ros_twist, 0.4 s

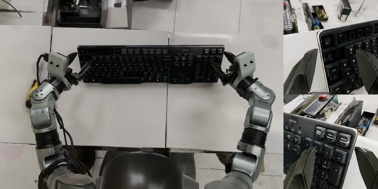R 343 -202 96, 71 54 -45, 49 -84 -23, 51. L 326 202 97, 75 -48 -45, -43 -87 23, 52. Camera 164 13 878, 8 1 -100, 4 -100 -1

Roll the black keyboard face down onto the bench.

right_twist: {linear: {x: -0.042, y: -0.014, z: 0.013}, angular: {x: 0.02, y: -0.63, z: 0.00}}
right_gripper: {position: 0.050}
left_twist: {linear: {x: -0.043, y: 0.012, z: 0.013}, angular: {x: 0.01, y: -0.63, z: 0.00}}
left_gripper: {position: 0.050}
